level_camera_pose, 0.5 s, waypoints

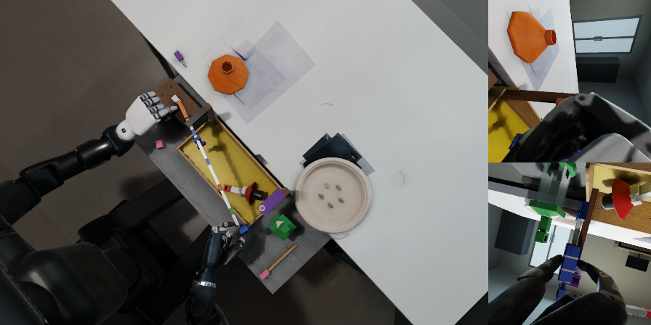R -2 997 -77, 83 33 44, -53 26 81, 15, tips -9 88 177, -15 126 187, -23 87 125, -40 84 125, -57 84 116. L -167 956 239, 93 22 28, 22 -97 3, 0, tips 21 106 166, 22 136 171, 26 104 118, 46 107 114, 62 108 107. Camera 1102, 0 100 10, 100 0 0
R499749231583533544447526581015t500500500i500500500m500500500r500500500l500500500 L458739310593522528522403503000t500500500i500500500m500500500r500500500l500500500

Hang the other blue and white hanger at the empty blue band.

R497750232583534545446526580000 Lt500499500
